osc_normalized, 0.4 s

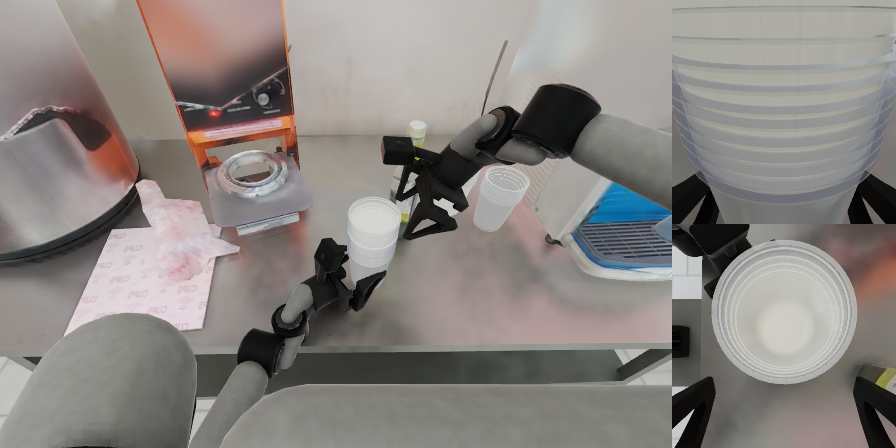R 454 -55 193, -1 50 -87, 100 0 -1, 89. L 453 -2 65, 57 -82 1, -82 -57 -1, 72. Base. Camera 63 60 575, 69 0 -72, 0 -100 0

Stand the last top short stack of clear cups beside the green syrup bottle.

[-0.003, 0.144, -0.074, -0.002, 0.013, -0.004, -1.00, 0.000, 0.000, 0.000, 0.000, 0.000, 0.000, -0.50, 0.000, 0.000, 0.000]
